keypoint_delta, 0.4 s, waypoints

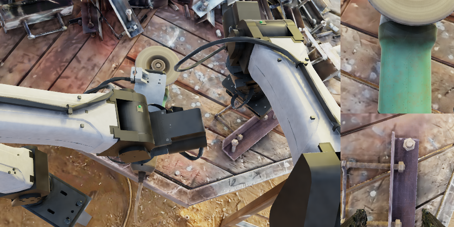R 241 593 280, 43 90 6, 63 -25 -74, 45. L 10 608 255, 5 79 61, 100 0 -9, 94. Camera 701, 9 92 39, 99 -10 0

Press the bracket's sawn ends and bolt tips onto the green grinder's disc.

R500502500497501503503499497 L500500500504501500495501500
